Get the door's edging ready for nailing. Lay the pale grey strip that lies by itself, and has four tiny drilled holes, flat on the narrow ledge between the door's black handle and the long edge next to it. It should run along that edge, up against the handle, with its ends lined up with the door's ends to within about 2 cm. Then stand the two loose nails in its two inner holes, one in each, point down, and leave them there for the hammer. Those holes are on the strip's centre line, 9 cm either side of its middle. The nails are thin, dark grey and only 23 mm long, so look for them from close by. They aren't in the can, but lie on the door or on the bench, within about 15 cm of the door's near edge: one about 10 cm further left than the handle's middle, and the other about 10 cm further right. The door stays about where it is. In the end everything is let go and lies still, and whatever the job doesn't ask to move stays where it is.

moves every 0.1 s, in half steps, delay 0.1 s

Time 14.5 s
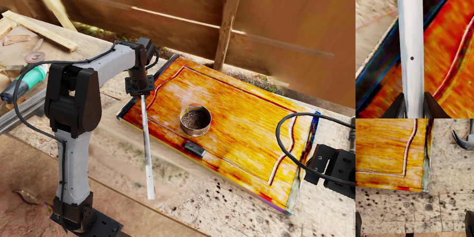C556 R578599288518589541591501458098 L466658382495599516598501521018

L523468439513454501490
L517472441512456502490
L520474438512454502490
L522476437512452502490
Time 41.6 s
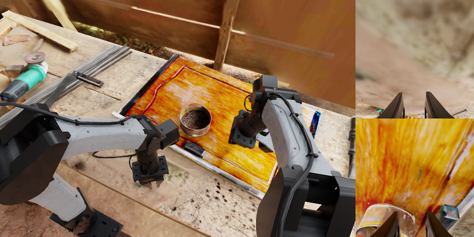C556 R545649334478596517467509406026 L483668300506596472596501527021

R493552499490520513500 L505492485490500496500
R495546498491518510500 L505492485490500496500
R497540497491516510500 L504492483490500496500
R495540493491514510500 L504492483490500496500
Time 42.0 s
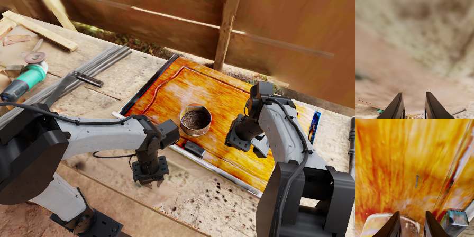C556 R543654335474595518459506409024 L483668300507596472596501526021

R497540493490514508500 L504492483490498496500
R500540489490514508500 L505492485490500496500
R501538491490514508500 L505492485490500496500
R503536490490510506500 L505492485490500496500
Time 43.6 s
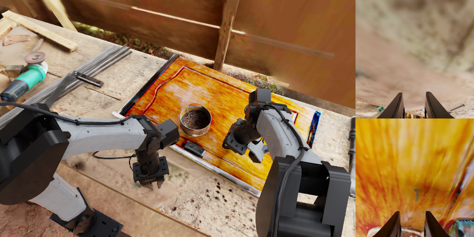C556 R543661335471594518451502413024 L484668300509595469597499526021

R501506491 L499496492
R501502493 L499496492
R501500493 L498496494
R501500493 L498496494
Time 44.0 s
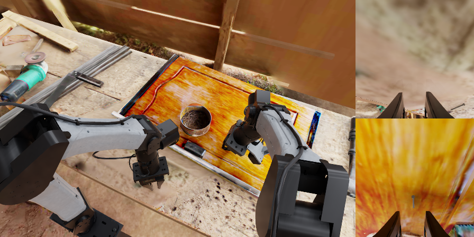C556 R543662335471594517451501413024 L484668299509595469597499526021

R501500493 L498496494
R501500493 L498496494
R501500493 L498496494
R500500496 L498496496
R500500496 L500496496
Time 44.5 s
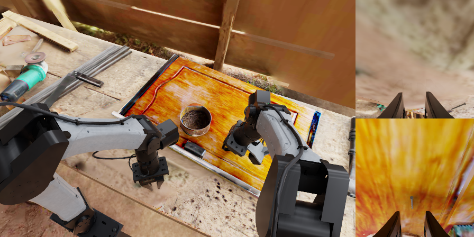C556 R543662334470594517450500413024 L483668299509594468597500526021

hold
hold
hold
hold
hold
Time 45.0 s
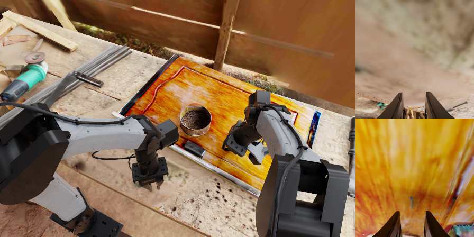C556 R543662334470594516450500413024 L483668298509594467596500526021

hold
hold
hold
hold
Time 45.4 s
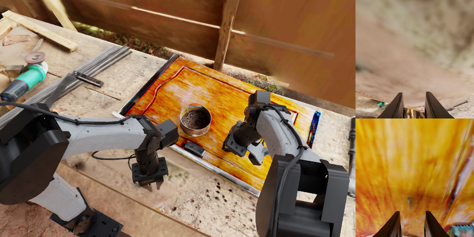C556 R543662333470594516450499413024 L483668298509594467596500526021

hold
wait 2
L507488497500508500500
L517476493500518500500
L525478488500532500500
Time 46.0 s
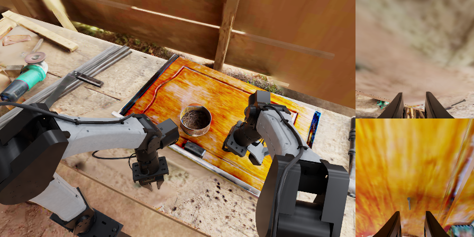C556 R543662333470594516450499413024 L484666299509594467597500526021

L529486480501542502500
L530496473500546504500
L534500471500548504500
L537502474502550504500
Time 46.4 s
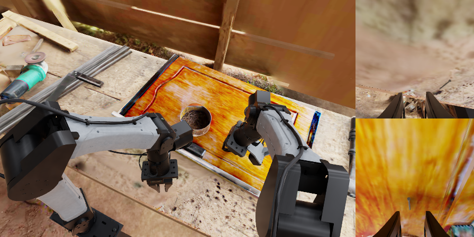C556 R543662333470594516450499413024 L491664296503594465600499507021

L532504478502548504500
L518504486502536504500
L511506489502530504500
L507506491503526503500
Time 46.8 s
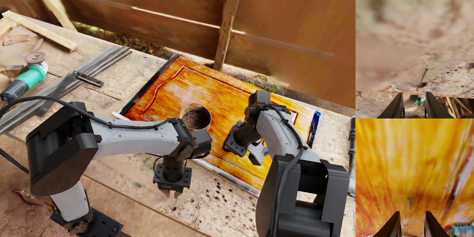C556 R543662333470594516450499413024 L498664292496593465599499486021

L511506489503524503500
L508506493503520503500
L502512499503516503500
L498516501503516503500
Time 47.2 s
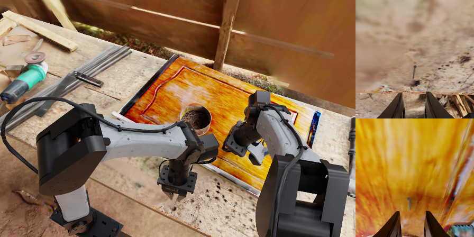C556 R543662333470594516450499413024 L500664290493593465597499476021

L498520501503516503500
L498518501503516503500
L501516502504512500500
L502512506504508500500
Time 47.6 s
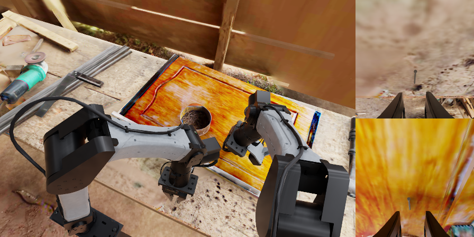C556 R543662333470594516450499413024 L500666290489593465596500471021

L502510506506506498500
L502510506504506498500
L502508506504506498500
L500508504504506500500
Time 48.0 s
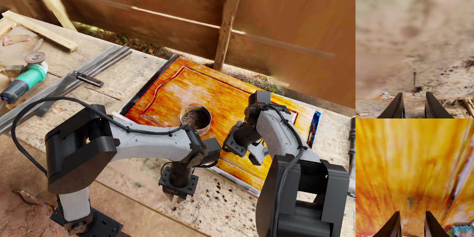C556 R543662333470594516450499413024 L500667290489593465595500470021

L500508504504504500500
L500508504504504500500
L500508504504504500500
L500508504504504500500
L500508504504504500500
L500508504504504500500
L502508504
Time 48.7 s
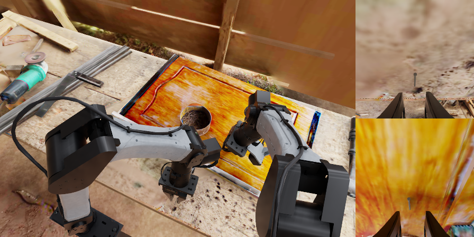C556 R543662333470594516450499413024 L500667290489593466595500469021

L501506502
hold
hold
hold
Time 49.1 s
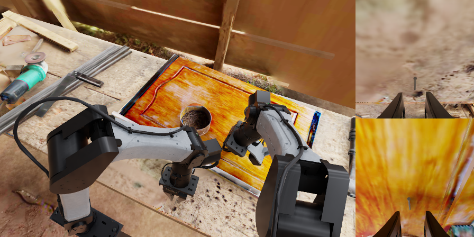C556 R543662333470594516450499413024 L500668290488594467595501468021

R501504502 L499506498
R502506504503498501500 L498510496500504500500
R503510503 L497512497
R503512503 L494514496
R501514502 L492514497
R497516499 L493512499
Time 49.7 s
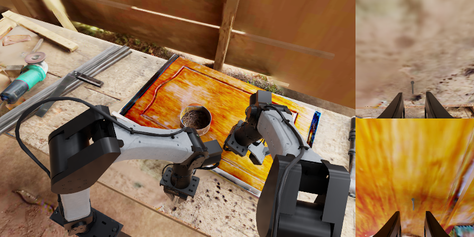C556 R544662334471594517450500414024 L501669290489594468594500467021

R497518497 L495512498
R497518497 L495510498
R496518495 L495512498
R497520493 L492510497
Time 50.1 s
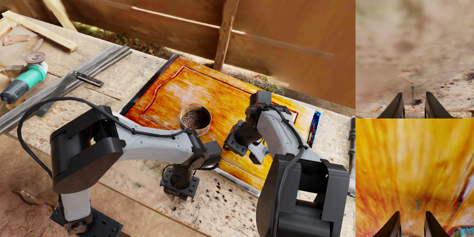C556 R544663335471594518450501414024 L501670290489594468594500467021

R496522491 L492512497
R496522491 L492512497
R496522491 L495512498
R495520493 L495510498
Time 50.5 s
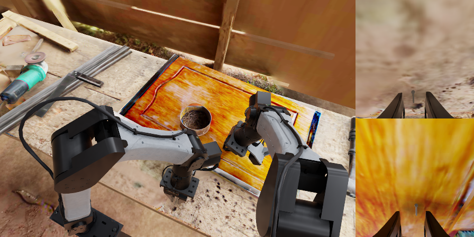C556 R544664335471594518450501414024 L500671290489594468594500467020

R495518493 L495510498
R497516493 L495510498
R495516493 L495510498
R494516491 L495510498
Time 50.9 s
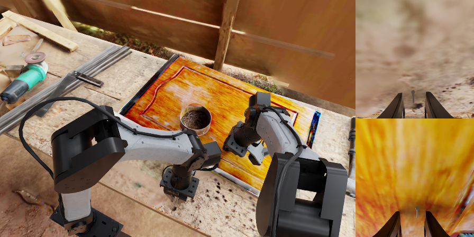C556 R544664335471594518450501414024 L500671290489594468594500467020

R496516491 L495510498
R496514491 L495510498
R496514491 L495510498
R496514491 L495510498
R496514491 L495510498
R496514491 L495510498
R495512493 L495510498
R495510493 L495510498
R496510495 L495510498
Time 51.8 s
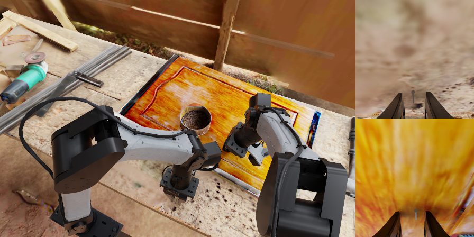C556 R544665335470594518450500413024 L500671290489594468594500467020

R498510494 L495510498
R498510494 L495510498
R495510493 L494500496
R495510493 L494492496
R496510495 L494482496
R498510494 L494474496
R498510494 L494470496
R498510494 L496468495
R495510493 L499474498
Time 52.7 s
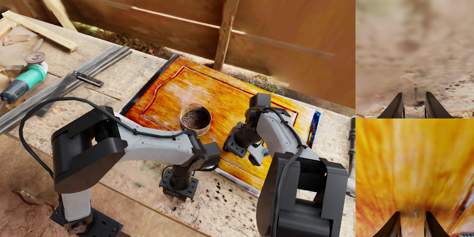C556 R544665335470594518450500413024 L500670290487594467594501467020

R495510493 L502480499
R498510494 L503486501
R500510494 L502490499
R500510494 L503494501
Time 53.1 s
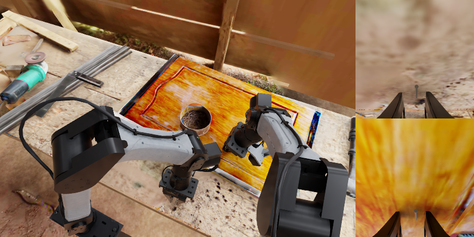C556 R544665335469593518450500413024 L499670289486593467594502466020

R498510494 L501496502
R498510494 L500498500
R498510494 L497500499
R500510494 L498500501
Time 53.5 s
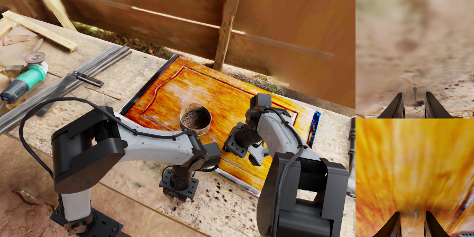C556 R544665335469593518450500413024 L500671289487594467594501466020

R500510494 L500500500
R500510494 L500502500
R498510494 L500504500
R498510494 L500506500
R498510494 L500510500
R498510494 L498508501
R500510494 L500508500
R500510494 L500508500
R500510494 L500508500
R498510494 L498508501
R498510494 L500508500
R498510494 L500508500
R500510494 L498508501
R500510494497500499477 L500508500500500500480
R500510494497500499477 L500508500500500500480
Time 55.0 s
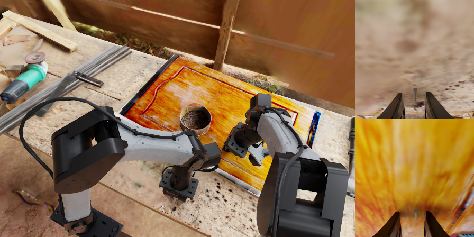C556 R543665334468593518450499413016 L500671289488594467594501466014

R501510497498500496492 L496510502501502502494
R501508497 L494508502
R500508496 L494508500
R503508497 L494508500
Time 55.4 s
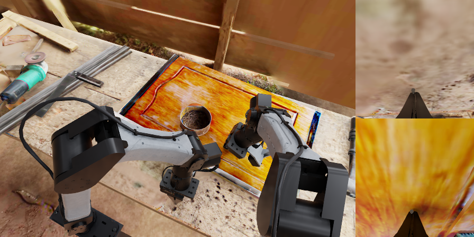C556 R543665334468593518450499413000 L500671289488594467594500466000

R503492497 L494494500
R503478497 L494478502
R503462497 L494464502
R503448497 L494450502
R503450501 L498454501
R502456504 L497462499
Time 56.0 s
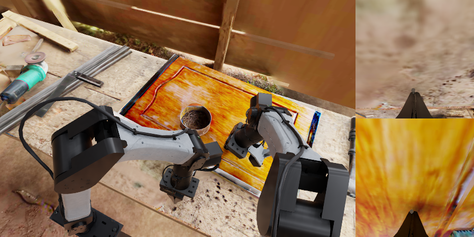C556 R543663333468593516450497413000 L500669290487593467594501466000

R501464502 L495468498
R502466504 L497470499
R502466506505500496500 L500470500
R503466507505500496500 L500470500
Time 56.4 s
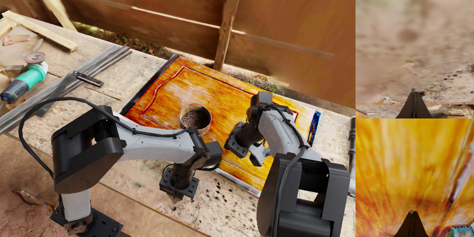C556 R543663333468594514450496413000 L500668289485593467594502466000

R501466508507500497500 L501470502
R502466510507500497500 L503470501
R502466510507500497500 L503472501502498495500
R502466510507500497500 L503472501502498495500
R502466510507500497500 L503472501502498495500
R502466510507500497500 L503472501502498495500
R502466510507500497500 L503472501
R501468508507500497500 L503472501
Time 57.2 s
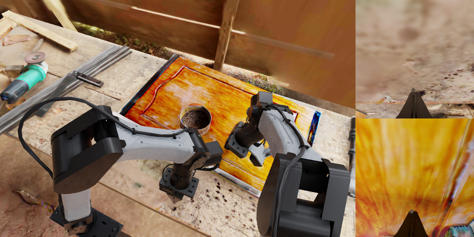C556 R544662333468594514450496413000 L499668289485593467594502466000

R500472506506500498500 L501476502
R499478503 L500484500
R499486503 L500494500
R498490501
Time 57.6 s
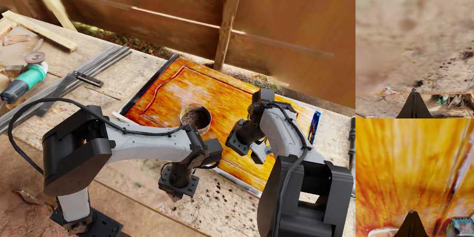C556 R544660334469594516450498413000 L500665289488594468594500466000

R498490501
R499490503
R499490503
R499490503
R499490503
R499490503
R499492503
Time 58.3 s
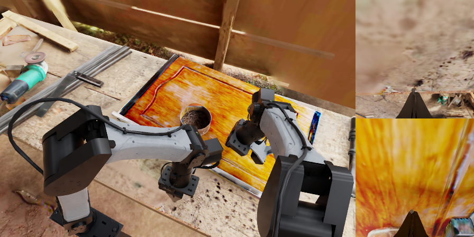C556 R544660334469594516450498413000 L500665289488594468594501466000

R498492501
R498494501
hold
hold
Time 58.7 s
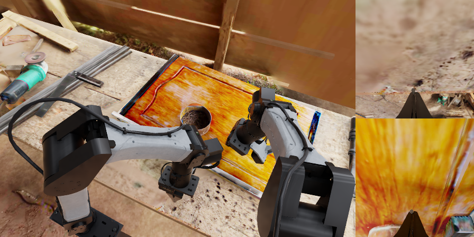C556 R544659334469594517450499413000 L500665289488594467594501466000

hold
R498492501509488490500 L501484502509508490500
R498484501517476482500 L501466502518514480500
R498480501523466476500 L501452508527520470500
R501484497526462472500 L501450513531524466500
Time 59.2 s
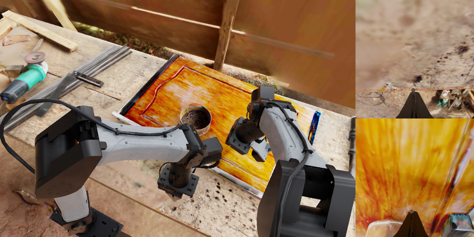C556 R543656334473594519455505411000 L500661289492595472593498464000

R503494497527462470500 L500462526533526465500
R505500496527460470500 L498476533534528467500
R504500498528460469500 L498486544536530466500
R503498501530458468500 L502490553537530463500
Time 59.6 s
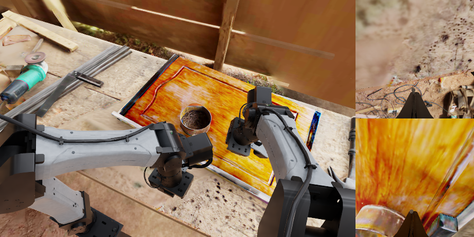C556 R543653332481594527474521406000 L498653291506599486588488454000

R501498502530458466500 L507494564538530461500
R502500504531458466500 L507498575540530460500
R502502506532460468500 L511500580542532459500
R502504506532460468500 L513498581544532459500
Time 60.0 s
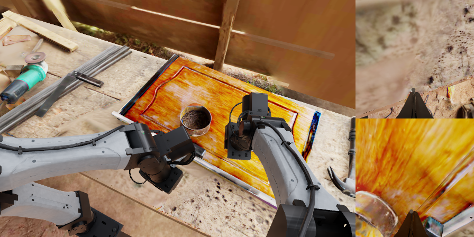C556 R541651330488593535497535406000 L494652298521598499580482442000

R501502508534460467500 L516494582543534457500
R499500509534458467500 L519492583544534454500
R499498507534458467500 L522488582544536454500
R499496509536458466500 L525486578546538453500
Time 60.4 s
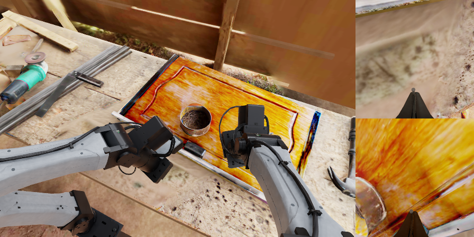C556 R540651327492589545521546413000 L491654309537592512571480432000

R497498508536458466500 L527480578545540452500
R494498507536458466500 L526476576547540451500
R494496507536458466500 L528472575549540450500
R492494507538458467500 L529468572553542449500
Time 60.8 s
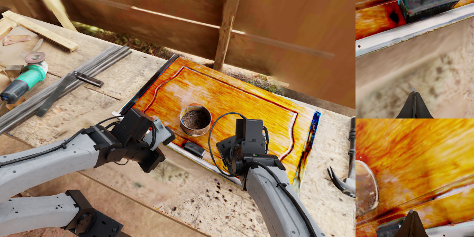C556 R539651324494583555544552427000 L489655320554582520560480422000

R492492507538458467500 L528468569553542449500
R491492506538458467500 L526470565553542450500
R488490507538456467500 L525472557552540453500
R485490506538456467500 L525468550552540453500
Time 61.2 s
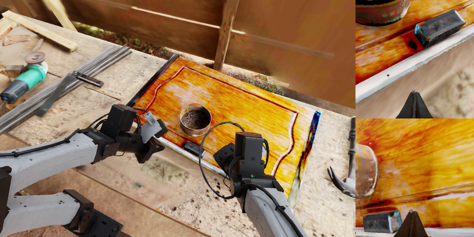C556 R538652322495576565564552444000 L488656329571567524546482413000

R483488505539454469500 L523476540551536456500
R483488505539454469500 L522484532550534458500
R483486505540454471500 L520486518543528468500
R484484504542454470500 L520480511539522473500
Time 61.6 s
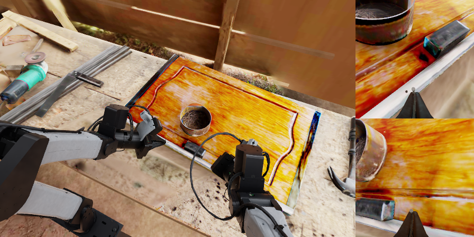C556 R536653319491568573581547466000 L489659335583552522534486407000

R484482504542454470500 L516472508535516479500
R486482503542456470500 L512478508529512486500
R487480505542454470500 L508484503521510489500
R486480503542454470500 L505486502519508492500
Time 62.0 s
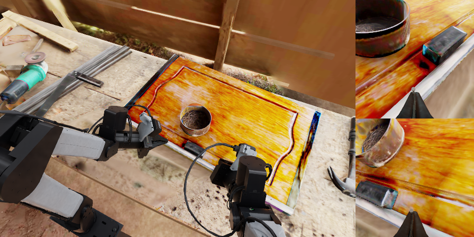C556 R534653317484560579592539489000 L491658336587544522529492404000

R486480502542454470500 L504488500514506492500
R483484500542454470500 L502490499515506494500
R480492493540454471500 L502490499512506493500
R478500489536458472500 L502492499512506493500
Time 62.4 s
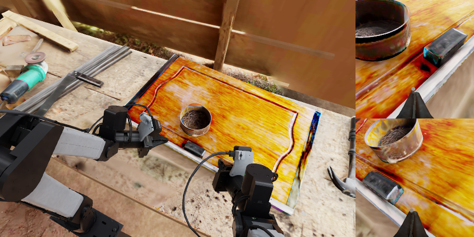C556 R533652316475550583596526513000 L491658336587543523528494404000

R480502489528466478500 L504492498512506493500
R483502496529466480500 L504492498513506495500
R489504500530466479500 L503492497511506495500
R491510499527468481500 L503492497511506495500
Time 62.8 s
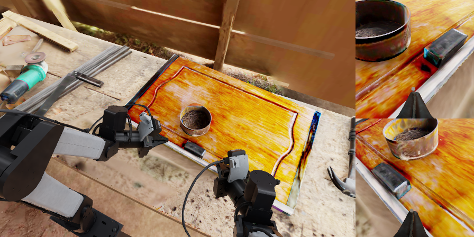C556 R531653315467544584595513530000 L491658337588543523528494404000

R490508496524472484500 L503492497511506495500
R488502498523476487500 L503492497511506495500
R490504497518482491500 L503492497511506495500
R491508495511488495500 L503492497511506495500
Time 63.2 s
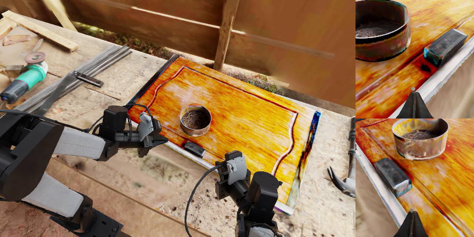C556 R531655315462540583591503541000 L491658337588543523528494404000

R493506492508492499500 L504492498510506494500
R495504493507494501500 L503492501509504494500
R494506491505494502500 L501494502506502498500
R496508491503494501500
